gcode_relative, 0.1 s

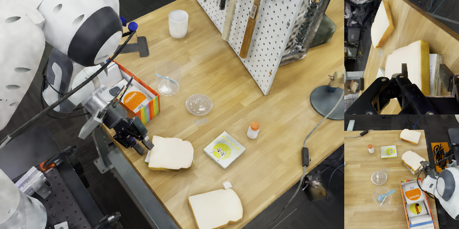R 391 14 44, 23 -84 -50, -35 41 -84, 49. Camera 147 -454 944, 35 47 -81, 81 -59 0

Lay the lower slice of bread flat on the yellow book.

G91 G1 X-0.2 Y0.2 Z-1.1 A0.0 B0.0 C0.0 S48.0
